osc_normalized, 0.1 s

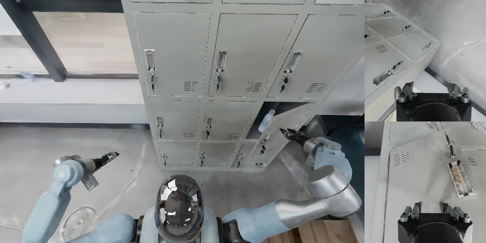R 524 -564 801, 80 20 -56, -13 98 17, 44. L 329 342 816, 57 -20 -80, -37 80 -47, 78. Camera -101 -7 1778, 56 1 -83, 2 -100 0

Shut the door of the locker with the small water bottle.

[0.056, 0.029, 0.041, 0.000, -0.003, -0.012, 0.15, 0.000, 0.000, 0.000, 0.000, 0.000, 0.000, -0.51]
